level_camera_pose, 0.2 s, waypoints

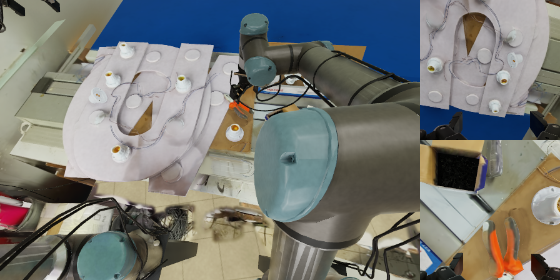R 92 662 534, 0 100 1, -83 0 -55, 88. L -451 268 527, -2 91 42, -100 0 -5, 88. Camera 752, -7 89 46, 100 8 0
R523666383500600501417500445088 L387567382498591542400500495088

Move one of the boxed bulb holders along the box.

R541665407500600500422500437088
